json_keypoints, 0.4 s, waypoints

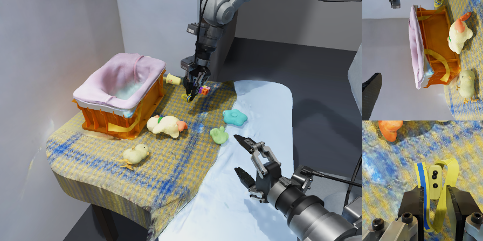R 478 -149 85, 19 29 -94, 85 -53 1, 21. L 289 169 190, 69 -70 -16, -16 7 -99, 88. Camera 291 561 601, 22 -73 -65, -96 -29 0
{"right": {"points": [455.9, -183.9, 197.4, 461.0, -138.6, 84.5, 495.8, -160.4, 84.8]}, "left": {"points": [205.5, 253.2, 209.1, 280.1, 172.6, 136.4, 297.0, 164.9, 243.2]}}

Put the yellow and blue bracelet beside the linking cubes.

{"right": {"points": [434.4, -275.1, 209.7, 463.8, -244.9, 97.0, 474.7, -261.7, 97.1]}, "left": {"points": [205.5, 253.2, 209.2, 280.0, 172.6, 136.3, 297.0, 164.8, 243.4]}}
